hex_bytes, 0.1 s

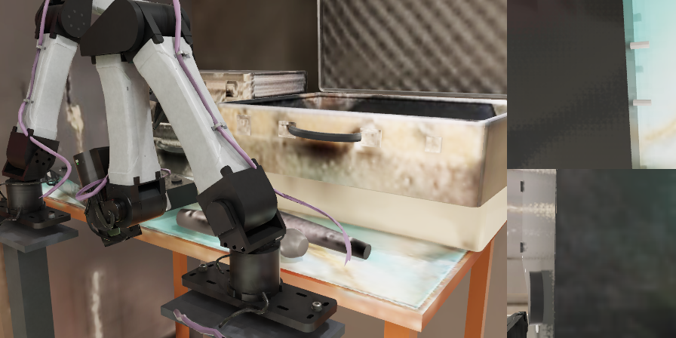R -262 278 886, -21 27 94, 31 93 -20, 61. L -283 142 1181, -34 94 5, 81 27 51, 89. Camera 309, 0 22 98, 100 0 0

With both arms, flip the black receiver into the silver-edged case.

8067F47F88197EE7946FB8197EE8288188137F800F
